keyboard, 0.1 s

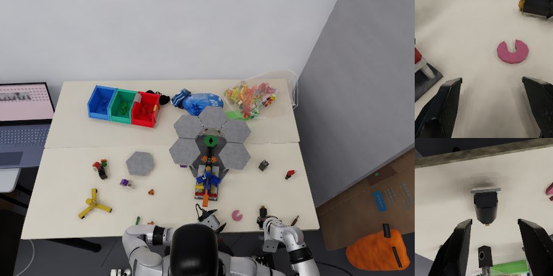R 235 1038 197, -4 92 40, -99 -8 8, 43. L 63 1068 212, 71 42 56, 57 12 -82, 56. Camera 1102, 1 88 47, 100 -1 0

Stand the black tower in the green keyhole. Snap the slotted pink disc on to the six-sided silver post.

R> x1 L> d3 k1 q1
